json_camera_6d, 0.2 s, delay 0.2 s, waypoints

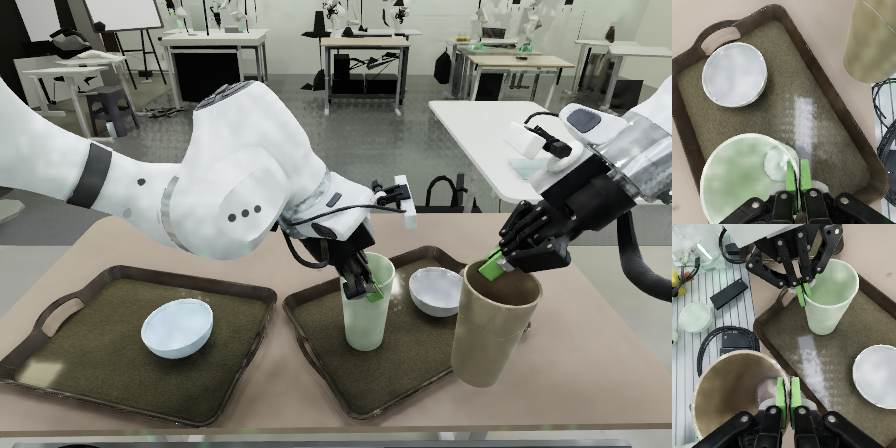R 200 56 482, -61 64 46, 18 -45 87, 7. L 55 102 564, 46 68 57, 8 61 -79, 6. Camera 545, 0 -84 -54
{"right": {"position": [0.200, 0.056, 0.482], "rotation": [-0.771, -0.615, -0.166, 0.175, -0.455, 0.873], "gripper": 0.007}, "left": {"position": [0.055, 0.102, 0.564], "rotation": [0.884, -0.407, -0.231, 0.076, 0.612, -0.787], "gripper": 0.006}}

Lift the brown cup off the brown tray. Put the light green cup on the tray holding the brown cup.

{"right": {"position": [0.200, 0.056, 0.482], "rotation": [-0.770, -0.616, -0.167, 0.175, -0.455, 0.873], "gripper": 0.000}, "left": {"position": [0.055, 0.101, 0.564], "rotation": [0.882, -0.410, -0.231, 0.077, 0.610, -0.789], "gripper": 0.035}}
